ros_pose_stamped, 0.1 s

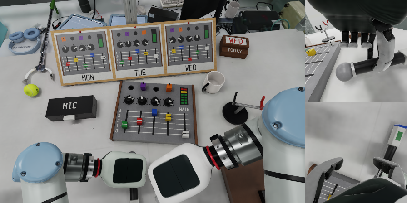R 147 -61 210, 0 0 -100, -25 97 0, 55, tips 30 97 209, 31 165 208, 11 102 144, -14 105 142, -31 108 141. L 202 73 54, 2 0 -100, 0 -100 0, 29, tips -29 97 211, -32 141 212, -14 98 148, 10 103 143, 26 109 141. Camera 157 -4 779, 46 -5 -89, -12 -99 0
right_pose: {position: {x: 0.1468, y: -0.0609, z: 0.2101}, orientation: {x: 0.127, y: -0.992, z: 0.000, w: 0.001}}
right_gripper: {position: 0.0555}
right_thumb: {thumb_x: 0.0298, thumb_y: 0.0971, thumb_z: 0.2088}
right_index: {index_x: 0.0310, index_y: 0.1655, index_z: 0.2085}
right_middle: {middle_x: 0.0109, middle_y: 0.1022, middle_z: 0.1441}
right_ring: {ring_x: -0.0140, ring_y: 0.1046, ring_z: 0.1422}
right_little: {little_x: -0.0314, little_y: 0.1079, little_z: 0.1413}
left_pose: {position: {x: 0.2018, y: 0.0733, z: 0.0543}, orientation: {x: -1.000, y: 0.001, z: -0.008, w: 0.000}}
left_gripper: {position: 0.0294}
left_thumb: {thumb_x: -0.0294, thumb_y: 0.0974, thumb_z: 0.2114}
left_index: {index_x: -0.0317, index_y: 0.1411, index_z: 0.2121}
left_middle: {middle_x: -0.0145, middle_y: 0.0978, middle_z: 0.1479}
left_ring: {ring_x: 0.0097, ring_y: 0.1034, ring_z: 0.1433}
left_little: {little_x: 0.0264, little_y: 0.1087, little_z: 0.1408}

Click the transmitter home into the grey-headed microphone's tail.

right_pose: {position: {x: 0.1467, y: -0.0609, z: 0.2100}, orientation: {x: 0.127, y: -0.992, z: -0.001, w: 0.000}}
right_gripper: {position: 0.0634}
right_thumb: {thumb_x: 0.0296, thumb_y: 0.0978, thumb_z: 0.2085}
right_index: {index_x: 0.0309, index_y: 0.1646, index_z: 0.2084}
left_pose: {position: {x: 0.2018, y: 0.0735, z: 0.0529}, orientation: {x: -1.000, y: 0.002, z: -0.012, w: 0.000}}
left_gripper: {position: 0.0000}
left_thumb: {thumb_x: -0.0296, thumb_y: 0.0971, thumb_z: 0.2116}
left_index: {index_x: -0.0316, index_y: 0.1408, index_z: 0.2120}
left_little: {little_x: 0.0264, little_y: 0.1087, little_z: 0.1406}
